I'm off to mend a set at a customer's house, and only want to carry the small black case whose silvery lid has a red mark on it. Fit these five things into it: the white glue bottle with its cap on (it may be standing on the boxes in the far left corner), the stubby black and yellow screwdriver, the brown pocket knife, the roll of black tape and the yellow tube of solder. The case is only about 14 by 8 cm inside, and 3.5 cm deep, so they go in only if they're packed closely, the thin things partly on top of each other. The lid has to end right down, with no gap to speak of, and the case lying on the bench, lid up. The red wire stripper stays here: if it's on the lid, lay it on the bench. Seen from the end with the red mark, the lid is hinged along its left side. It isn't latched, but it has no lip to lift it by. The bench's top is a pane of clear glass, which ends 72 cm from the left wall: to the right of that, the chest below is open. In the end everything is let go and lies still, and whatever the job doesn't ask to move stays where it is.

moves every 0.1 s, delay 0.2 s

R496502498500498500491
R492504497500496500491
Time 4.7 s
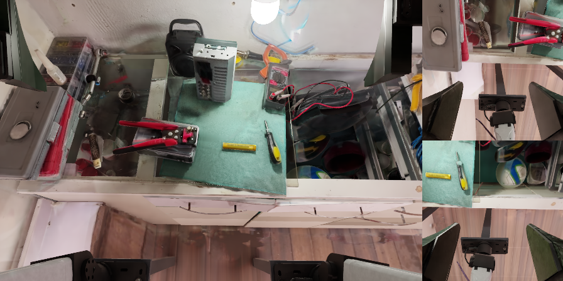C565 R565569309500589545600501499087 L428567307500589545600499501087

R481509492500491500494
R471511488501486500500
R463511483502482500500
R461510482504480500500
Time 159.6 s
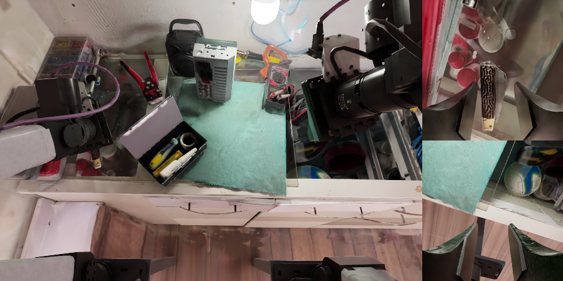C565 R550604306487591539595500532040 L420641320471581551593511534048

R500501498
R500502498
R500501499
R501501499
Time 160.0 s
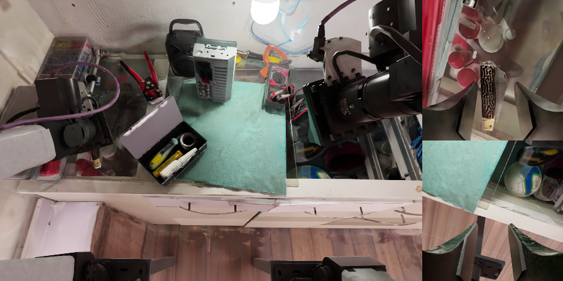C565 R550603305487591540595500532040 L420641320471581551593511534048

hold
hold
hold
hold
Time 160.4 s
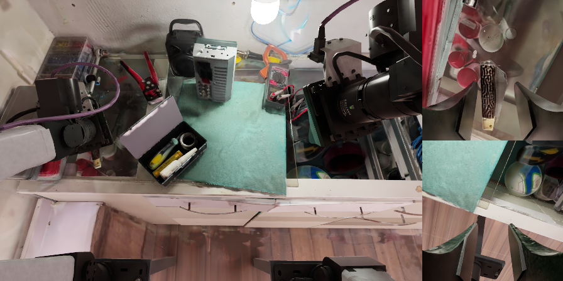C565 R550604305487591539595500532040 L420641320472581551593511534048

L500500500500501500474
L500499500500500500474
L500500500500500500483
L500499500500500500489
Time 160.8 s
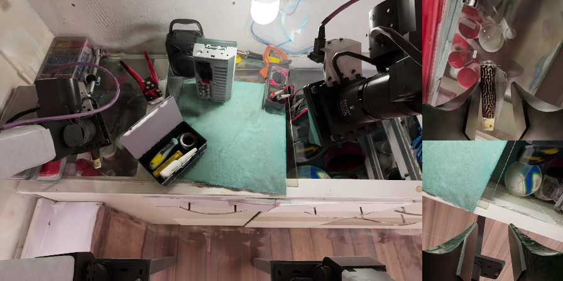C565 R550604305487591539595500532040 L420641320471581551593511535037

L500500500500501500489
L500499500500500500489
L500495500
L500491500
L501480498501501500490
L502469497501502500490
L506452494504505501490
L509438495509508502490
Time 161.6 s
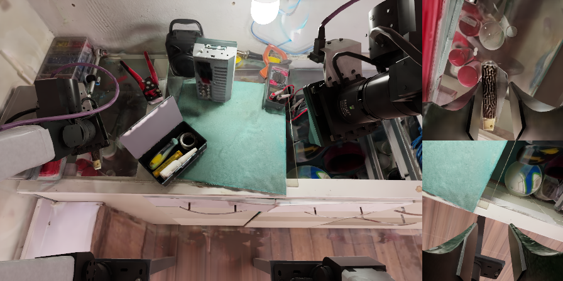C565 R550604305487591539595500532040 L421641317472583549593511534034

L516429490513513503490
L520427484515516503490
L526432479514519503490
L529438475512521503490
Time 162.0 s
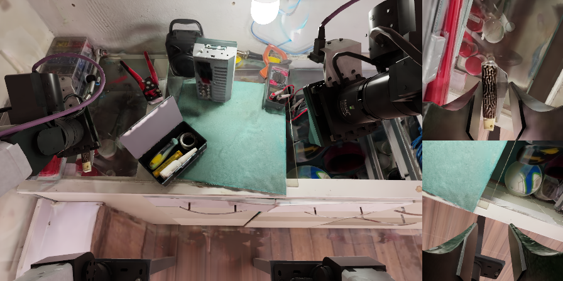C565 R550604305487591539595500532040 L423626313474579556595510529034

L534451476509522503490
L537457479508524503490
L541466487507525502490
L542471492506526501490
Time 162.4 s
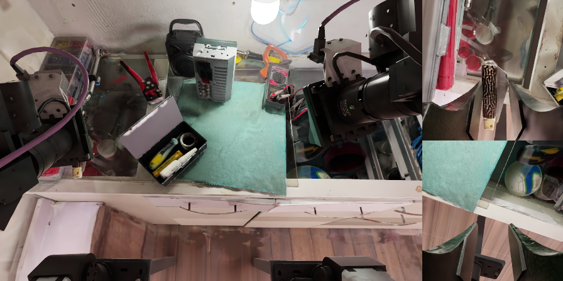C565 R550604305487591539595500532040 L431611304485571568599510512034

L544477496506526500490
L546478498507526499490
L547478500508526499490
L548479502508526498490
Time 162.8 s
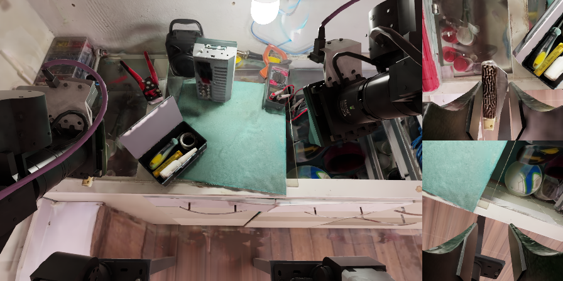C565 R550604305487591539595500532040 L443608299502572569598511486034

L547486507506525499490
L547493513504524500490
L535491516505518499490
L534494524505515499490
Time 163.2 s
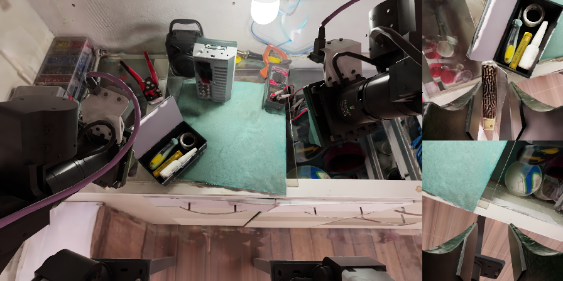C565 R550604305487591539595500532040 L457609297519573565591511461034

L534495529506514498490
L539497533506515498490
L540500535505516498490
L539496537507515498490
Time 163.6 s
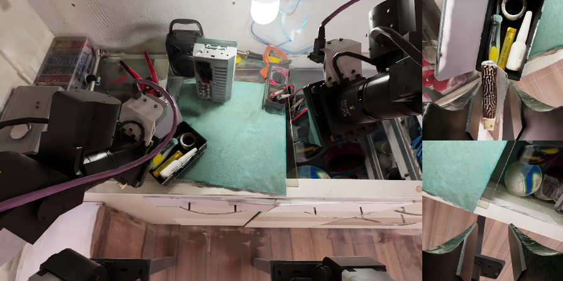C565 R550604305487591539595500532040 L464618298524581553584510447034

L537494537508513497490
L531488531510510496490
L527487528510508495490
L525487526509507495490
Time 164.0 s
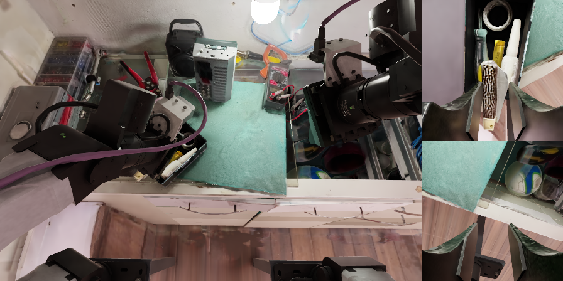C565 R550604305487591539595500532040 L470625303526586544577509437034

L525490526508507495490
L524490524508506495490
L522486522509506495490
L521485522510505495490
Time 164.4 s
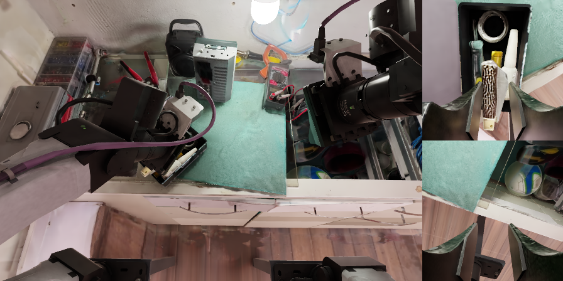C565 R550604305487591539595500532040 L473629305528586542575509434034

L520486521510504495490
L519488521509504495490
L518488519509503495490
L517488517508503495490
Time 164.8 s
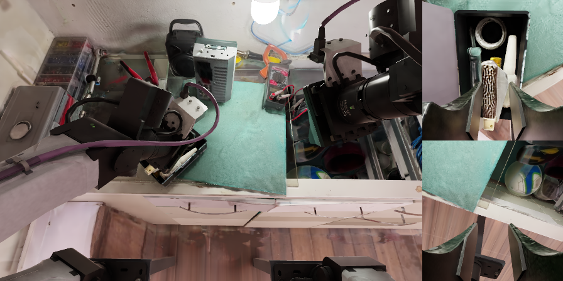C565 R550604305487591539595500532040 L475630307529586542573509433034

L516488516508503495490
L515489515507503496490
L515488514507503496490
L514488513507503496490
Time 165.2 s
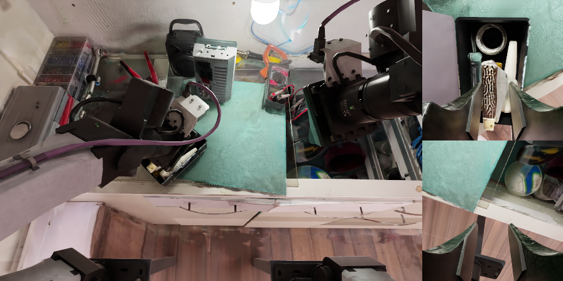C565 R550604305487591539595500532040 L476631308529585543573509433034

L514486513507503496490
L514487513507503496490
L514487512507503496490
L512487512506502496490
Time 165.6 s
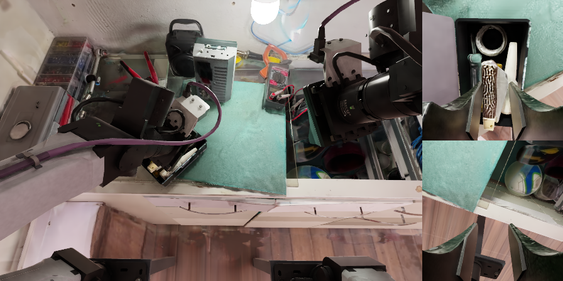C565 R550604305487591539595500532040 L476631309529585544573509432034

L509489510505502497490
L506491508504501497490
L504494505
L501497501
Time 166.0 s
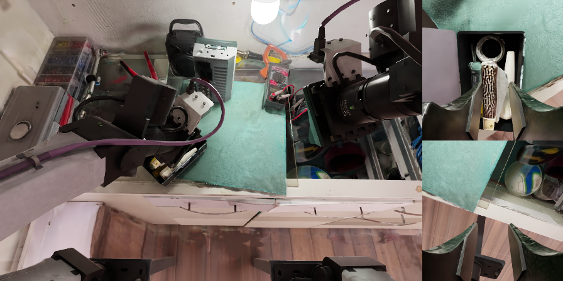C565 R550604305487591539595500532040 L478629311532582547572510431034

hold
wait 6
L501499501
L502499503
L502499504
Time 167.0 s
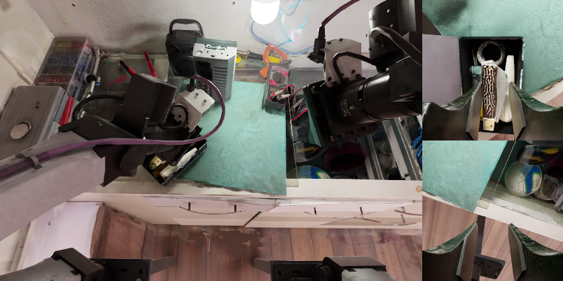C565 R550604305487591539595500532040 L479628312534581547572510431034

L503499505
L502502503
L501504501
L500506500
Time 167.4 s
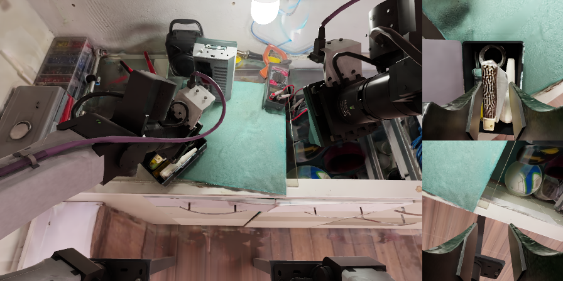C565 R550604305487591539595500532040 L480627313535580549572511431034

L500506499
L500506499
L500506499
L500506499
L500505499
L500503500
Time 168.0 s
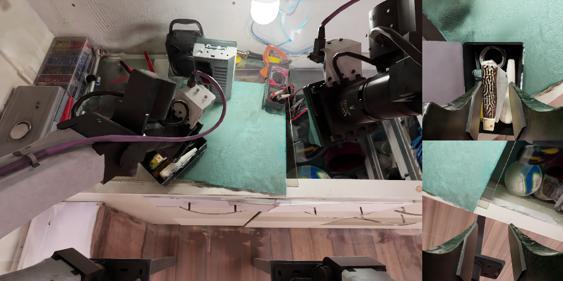C565 R550604305487591539595500532040 L480627313534580549572511431034

hold
hold
hold
hold
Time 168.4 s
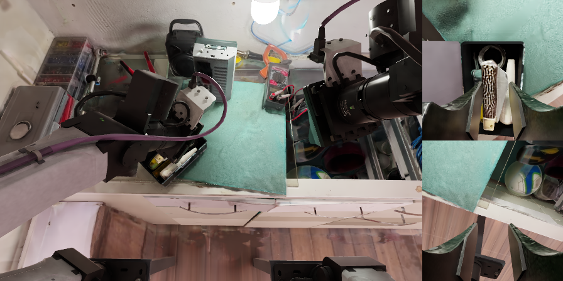C565 R550604305487591539595500532040 L480628313534581548572510431034

L501503500
L502505500
L502508501
L501509502
L500508502
L500509501
L500511501
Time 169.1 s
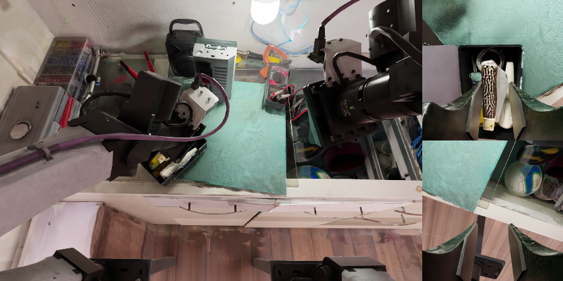C565 R550604305487591539595500532040 L481629314534581547571510431034

L500511500
L500512500
L500511500
L500510499
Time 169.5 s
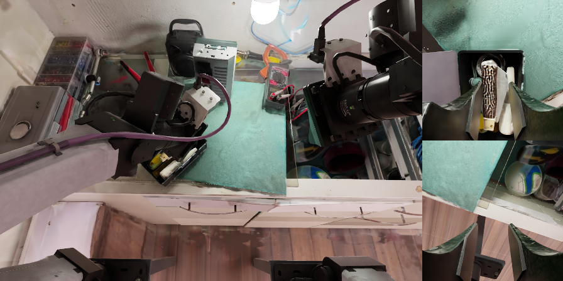C565 R550604305487591539595500532040 L482631315535581548571511430034

L499510499
L499509499
L497508499
L496507499
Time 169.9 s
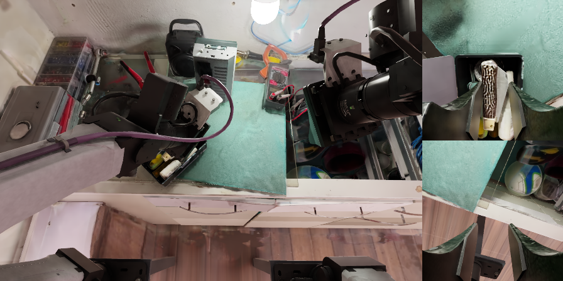C565 R550604305487591539595500532040 L483632316535581548570511430034

L495506498499497501514
L495506498499497501507
L495506498499497501505
L495506497499498501500
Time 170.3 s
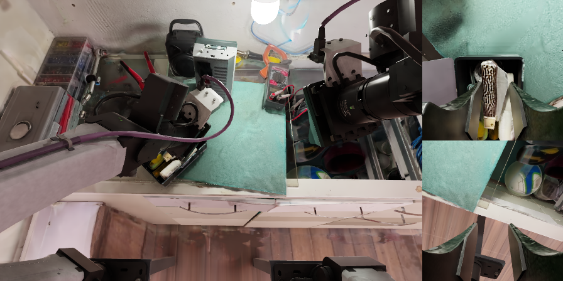C565 R550604305487591539595500532040 L484633316535580548570511430039

L495506496498498501500
L495507496498498502500
L495507496498498502500
L495507496
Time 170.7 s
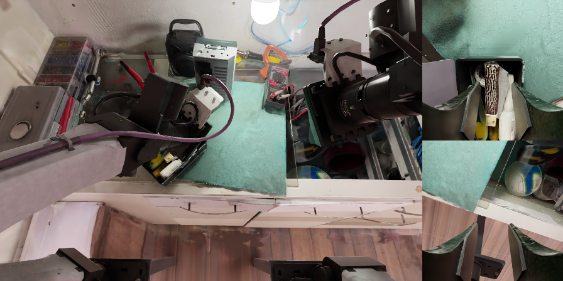C565 R550604305487591539595500532040 L484632316535580548571511430041

L496505495
L497504496
L498502497
hold
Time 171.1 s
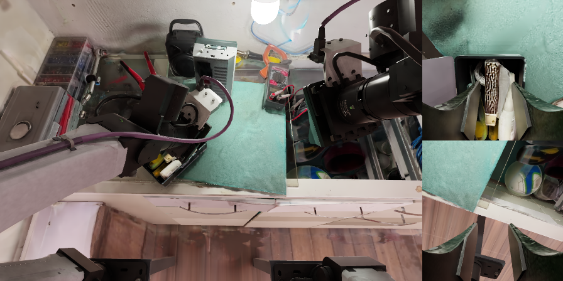C565 R550604305487591539595500532040 L483634316534581548572511431041

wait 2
L499495497
L498490496
L495476494498500501500
L492462493497500501500
L489445496494500502500
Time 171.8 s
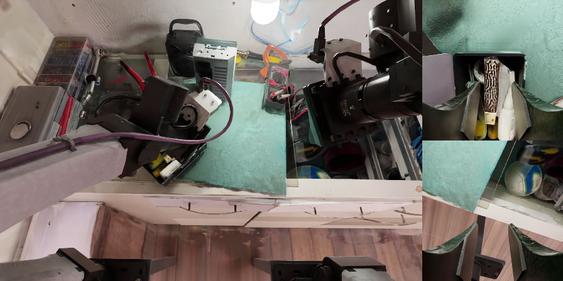C565 R550604305487591539595500532040 L482634315533582547572510431041

L487436500490500504500
L480438499483500507500
L475445492477501510500
L469462490475503511500
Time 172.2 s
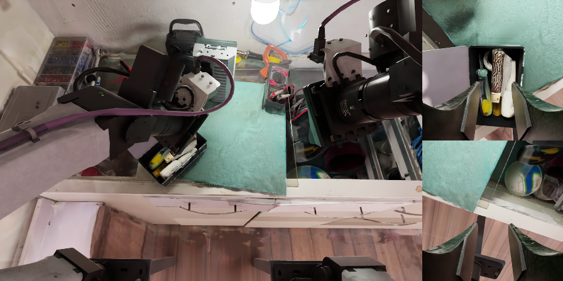C565 R550604305487591539595500532040 L481619316530584544573509432041

L465475489475504510500
L461486494480505507500
L461490503486505504500
L473494501491506502500
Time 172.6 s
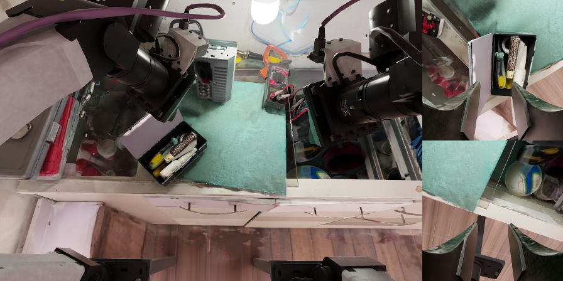C565 R550604305487591539595500532040 L473605321522592532575505434041

L477496507494506500460
L479498512496507499460
L480506515497506498478
L481514514497505498500
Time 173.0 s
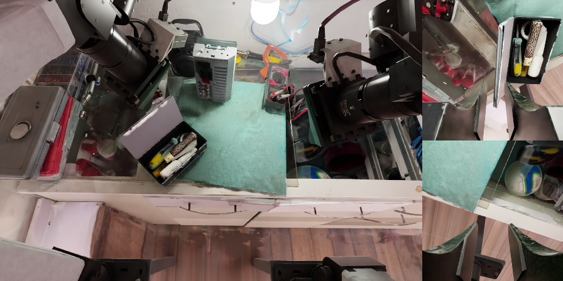C565 R550604305487591539595500532040 L463604325518595525575503433012

L491522507498505498500
L499528504499506497500
L505529498499505497500
L509526496500504497500
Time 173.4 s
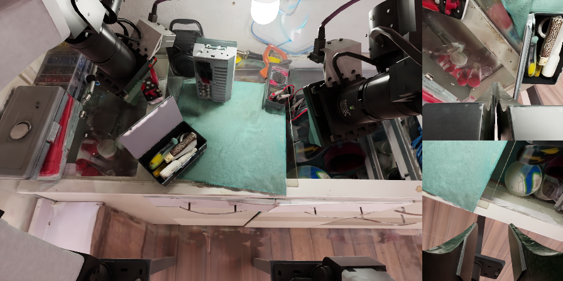C565 R550604305487591539595500532040 L457609328517596522574502433000

L517515492501504497500
L522506487502503497500
L529495482503503497500
L530486479504501497500
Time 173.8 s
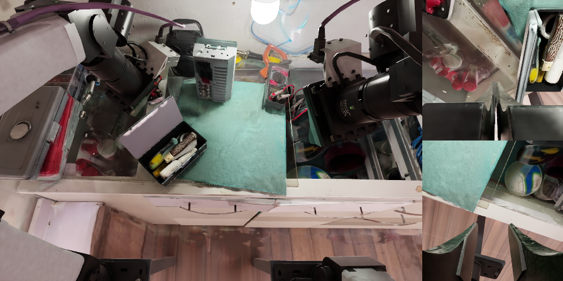C565 R550604305487591539595500532040 L458619326517597518573500431000

L529486477504499497500
L528490476503498497500
L524500476501498498500
L523505477501497498500
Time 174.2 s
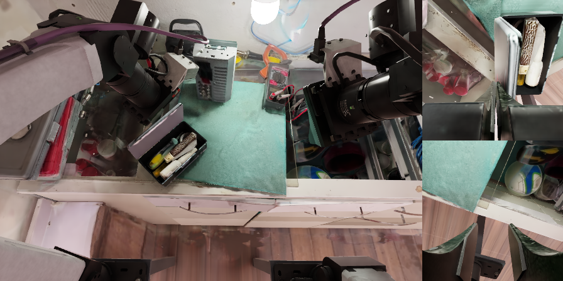C565 R550604305487591539595500532040 L467619319519596520570500429000

L519509482502497498500
L516509486502497498500
L513508492503498498500
L511506495504498498500
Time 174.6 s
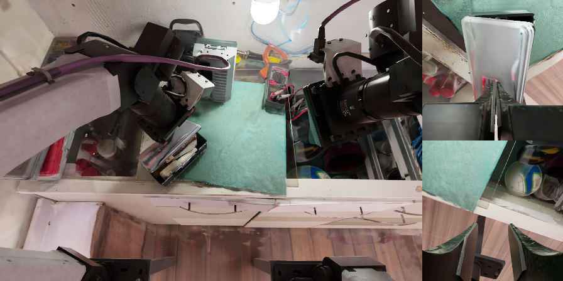C565 R550604305487591539595500532040 L474623311519597518570499429000

L508502498504499498500
L507500499504499498500
L506499501504499498500
L506500499503499498500
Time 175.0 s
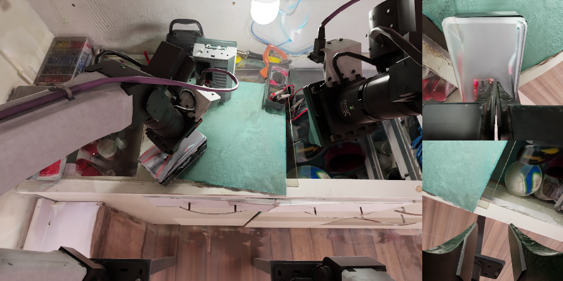C565 R550604305487591539595500532040 L477628308519597518571499429000

L505498499502500498500
L504499499
L504500499
L503501498
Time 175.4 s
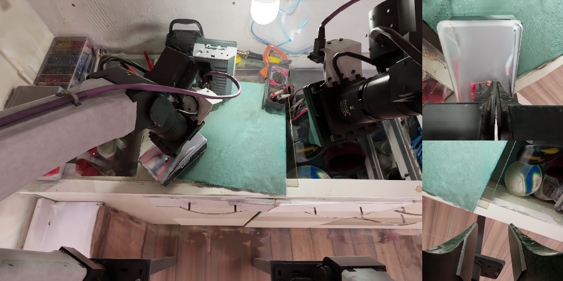C565 R550604305487591539595500532040 L478630308519596519571500430000

L503500498
L503502498
L503502498
L503502498
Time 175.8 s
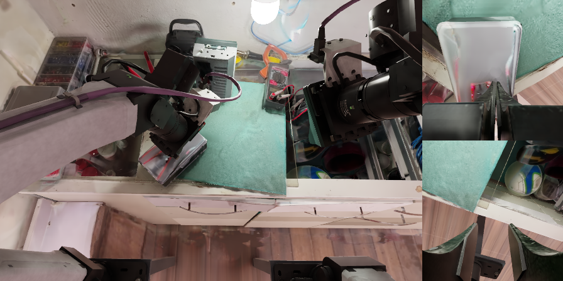C565 R550604305487591539595500532040 L478630308519596520572500430000

L503501499
L503501499
L503501498
L503501498
L503501499
L503501498
L503497498
L503492498
L500480494
L498468490
L492455480
L487446472
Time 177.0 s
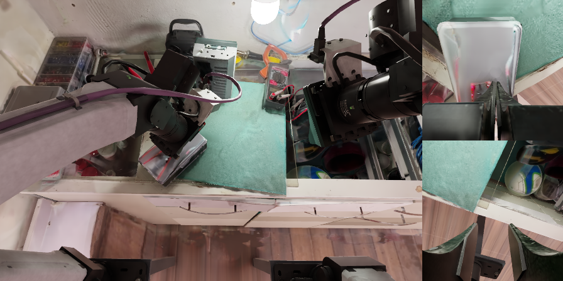C565 R550604305487591539595500532040 L478630307519596521572501430000

L483446465
L480451461
L482462465497500500540
L486471471497500501540
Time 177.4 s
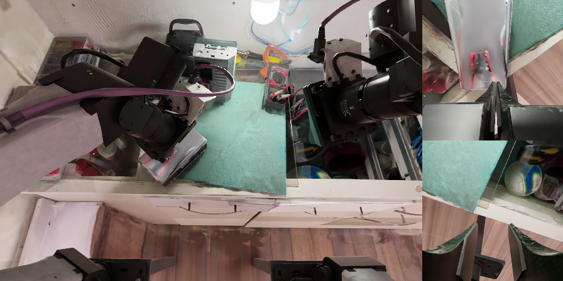C565 R550604305487591539595500532040 L474615300521595524572502430000

L491480481497500501540
L495486488498500500532
L498487493499501499527
L499487495500501499512
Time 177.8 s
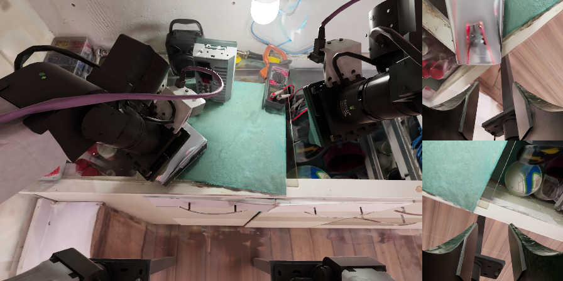C565 R550604305487591539595500532040 L471611294520596522572501431051

L499487496
L500487497
L500489497
L500493497
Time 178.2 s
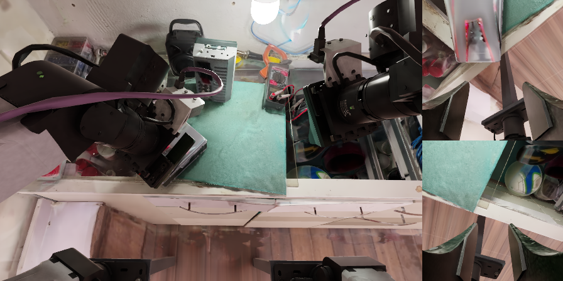C565 R550604305487591539595500532040 L470610293519596521572501431070

L500498497
hold
hold
L502500501
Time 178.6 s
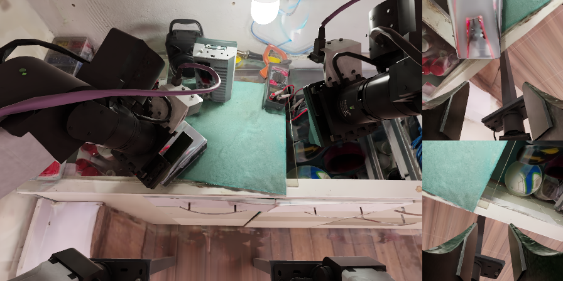C565 R550604305487591539595500532040 L470608293520596522572501431070

L502500501
hold
hold
hold
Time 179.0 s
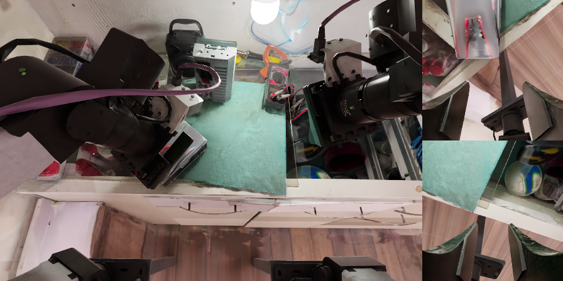C565 R550604305487591539595500532040 L470608292520595522572500430070

hold
hold
hold
hold
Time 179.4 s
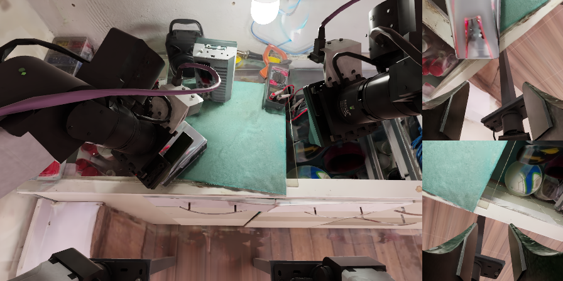C565 R550604305487591539595500532040 L470608292521595521572500430070

hold
hold
hold
hold
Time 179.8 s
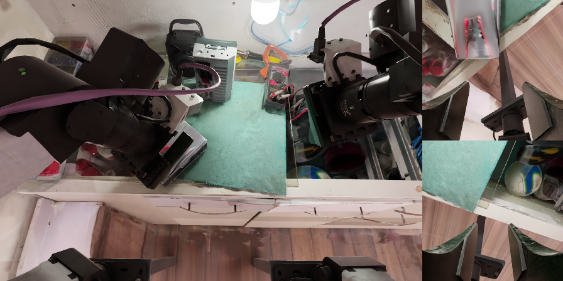C565 R550604305487591539595500532040 L470608292521595522572500430070

hold
hold
hold
hold
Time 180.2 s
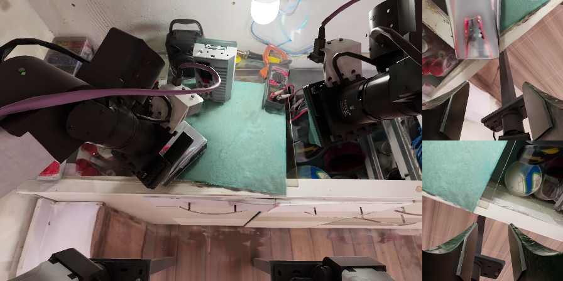C565 R550604305487591539595500532040 L470608292521595522572500430070

done
